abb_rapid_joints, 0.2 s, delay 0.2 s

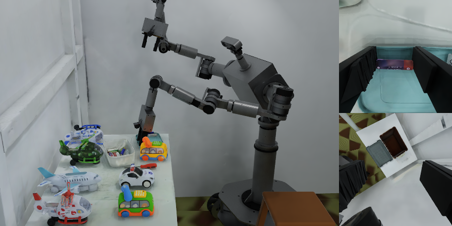R joints 59 54 -120 65 -132 146 -12, 416 -404 373, 31 3 -95, 65 -73 19, 72. L joints -46 100 -114 -19 28 102 -21, 633 151 23, 24 -3 -97, -12 -99 0, 49. Camera 1057 1743 766, -32 -88 -34, -94 34 0
T_ROB_R: MoveAbsJ [59.0,53.8,-120.0,64.8,-132.3,146.5,-12.0], vmax, fine, tool0;
T_ROB_R: g_MoveTo 71.9;
T_ROB_L: MoveAbsJ [-45.6,100.5,-113.7,-19.2,27.6,102.0,-20.5], vmax, fine, tool0;
T_ROB_L: g_MoveTo 49.3;

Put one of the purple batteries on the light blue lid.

T_ROB_L: MoveAbsJ [-46.2,100.1,-114.0,-17.5,27.4,101.6,-20.8], vmax, fine, tool0;
T_ROB_L: g_MoveTo 64.3;
